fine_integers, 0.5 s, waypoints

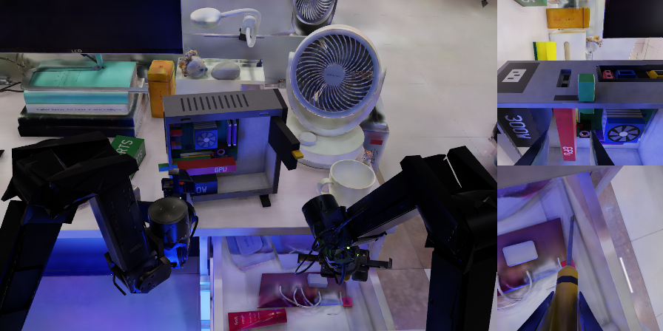R 343 -226 -36, 41 -29 -87, -18 -95 24, 18. L 410 116 104, 99 10 -2, 2 0 100, 32. Camera -246 -40 699, 77 4 -64, 9 -99 5
34344,-22608,-3625,27899,-1835,6369,1777,40993,11624,10362,11738,13058,12714,3242

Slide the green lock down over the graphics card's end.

34336,-22603,-3627,27902,-1828,6363,0,40772,15809,11658,13183,12804,11347,2702
